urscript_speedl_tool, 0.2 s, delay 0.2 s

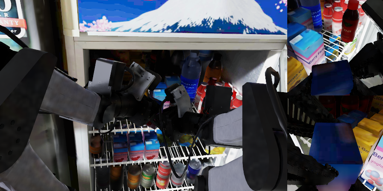R 71 433 548, -74 34 58, 62 2 78, 26. L 58 394 549, 69 39 61, 67 -1 -74, 38. Camera 529, 5 55 83, 100 -8 0

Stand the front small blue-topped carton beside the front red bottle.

speedl(in_tool([0.001, 0.000, 0.001, 0.00, 0.00, 0.00]), a=5) # right
rq_move(204) # right
speedl(in_tool([0.002, -0.003, -0.002, 0.00, 0.01, 0.01]), a=5) # left
rq_move(117) # left
